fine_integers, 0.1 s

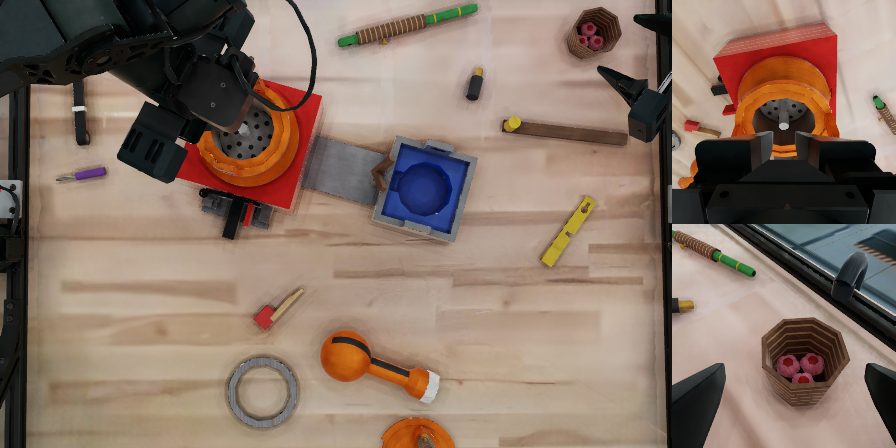R 246 -352 66, 51 69 -51, 80 -60 -1, 76. L 145 134 169, -15 -30 -94, 89 -45 0, 20. Camera -4 4 865, 4 1 -100, -1 -100 -1
24590,-35163,6583,-21456,-10642,-12111,7606,14461,13386,16932,24897,15397,-4346,2045

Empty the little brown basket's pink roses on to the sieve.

25161,-35298,5371,-21366,-10765,-12185,7622,14464,13389,16919,24895,15405,-4347,2004
